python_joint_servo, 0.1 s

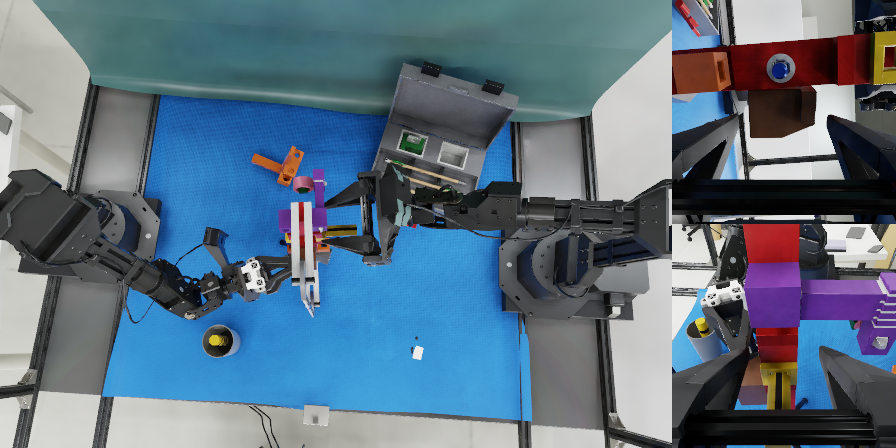R joints -5 -11 36 123 13 -126, 3 -1 283, -12 95 -27, 99 12 -1, 52. L joints -31 13 48 -58 -77 -63, -52 49 180, 42 -91 3, -7 0 100, 65. Camera -195 -21 1047, 25 1 -97, 8 -100 1
right.servo_j([-0.095, -0.200, 0.622, 2.149, 0.223, -2.204])
right.gripper.move(0.052)
left.servo_j([-0.536, 0.235, 0.846, -1.009, -1.336, -1.101])
left.gripper.move(0.065)

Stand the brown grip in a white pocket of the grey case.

right.servo_j([-0.076, -0.176, 0.590, 2.243, 0.222, -2.296])
left.servo_j([-0.499, 0.243, 0.828, -0.988, -1.319, -1.111])
left.gripper.move(0.066)
